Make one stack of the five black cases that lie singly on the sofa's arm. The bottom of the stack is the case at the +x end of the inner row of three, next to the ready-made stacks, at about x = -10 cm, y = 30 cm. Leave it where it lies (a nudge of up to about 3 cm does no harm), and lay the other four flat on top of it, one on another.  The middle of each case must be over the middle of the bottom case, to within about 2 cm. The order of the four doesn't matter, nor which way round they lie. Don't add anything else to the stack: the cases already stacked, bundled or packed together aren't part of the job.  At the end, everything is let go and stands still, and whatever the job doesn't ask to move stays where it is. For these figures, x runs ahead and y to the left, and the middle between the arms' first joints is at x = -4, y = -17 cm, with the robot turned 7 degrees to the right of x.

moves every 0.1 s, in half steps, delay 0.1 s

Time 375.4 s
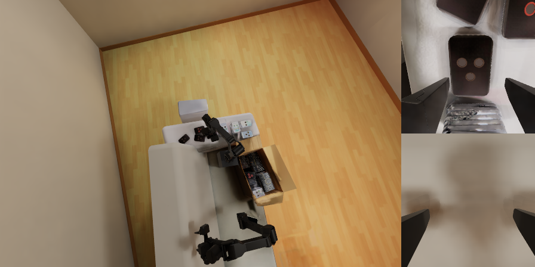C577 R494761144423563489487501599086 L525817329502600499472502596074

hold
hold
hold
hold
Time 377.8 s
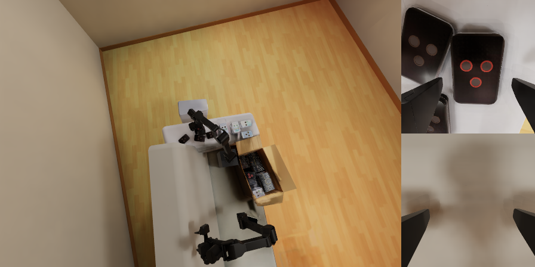C577 R494761144423563489487501599086 L500827338503599487472513595072

L500522498
L500516500
L500510498
L500508498
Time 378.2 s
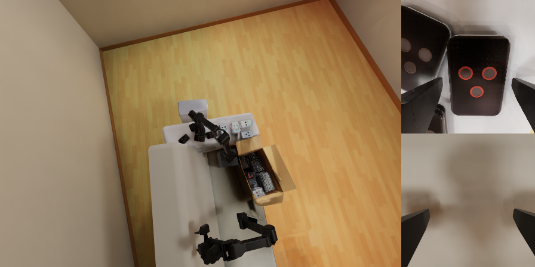C577 R494761144423563489487501599086 L500830338501599488472512595072

L502506498
hold
hold
hold
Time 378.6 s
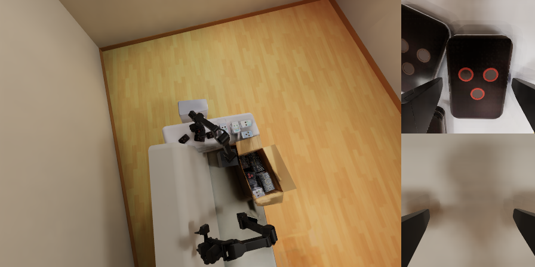C577 R494761144423563489487501599086 L500831338501599488472512595072

hold
L500500500500500500460
L500500500500500500460
L500498500500500500460
L498498500500500500460
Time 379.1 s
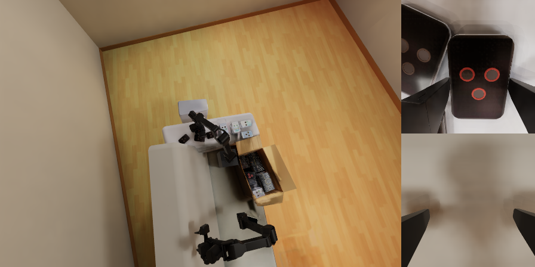C577 R494761144423563489487501599086 L500831338501599488472512595056

L500486500500500500460
L500474502500500500460
L500456500
L500442500
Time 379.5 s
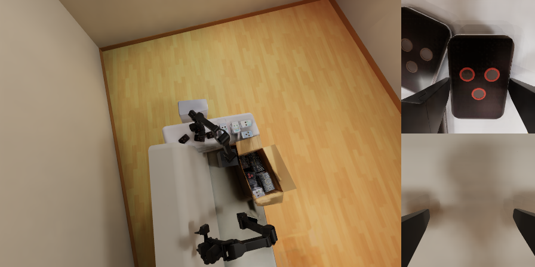C577 R494761144423563489487501599086 L500827338501599488472511595056

L511456494502500500490
L524476490
L559494478508500499490
L589498467511500498490
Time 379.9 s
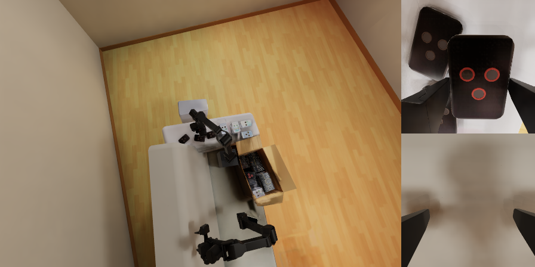C577 R494761144423563489487501599086 L508820334501600491473509596056

L602510463513500498490
L600518464512500500490
L572526474508500499490
L545528484506500499490
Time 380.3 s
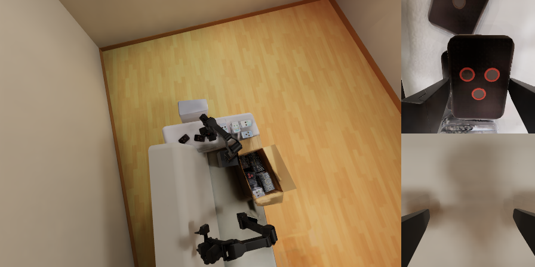C577 R494761144423563489487501599086 L525824328502600498473503596056

L517524493
L507520497
L500512500
L500510500
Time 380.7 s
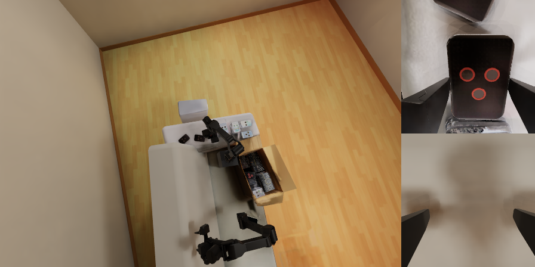C577 R494761144423563489487501599086 L526827327501600499473501596056

L502506500
hold
hold
hold
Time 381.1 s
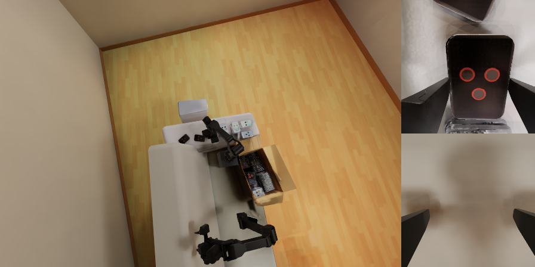C577 R494761144423563489487501599086 L526828328501600499473501596056

hold
L500500500500500500517
L500500500500500500517
L496486497500502500516
L490472496500504500500
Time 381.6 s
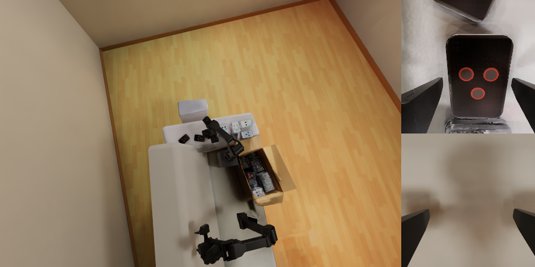C577 R494761144423563489487501599086 L526827328501600499473501596073

L458468487500518500500
L427470475500532500500
L396484468500546500500
L385496462500552500500
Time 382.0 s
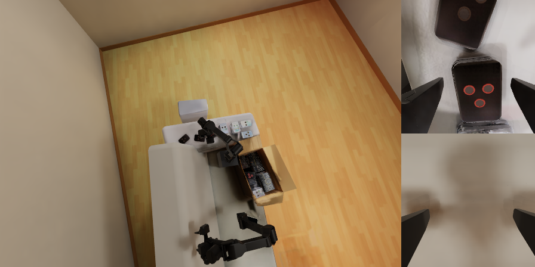C577 R494761144423563489487501599086 L511822323502600499496501600070

L410500470500542500500
L440498482500526500500
L475500494500512500500
L490502496
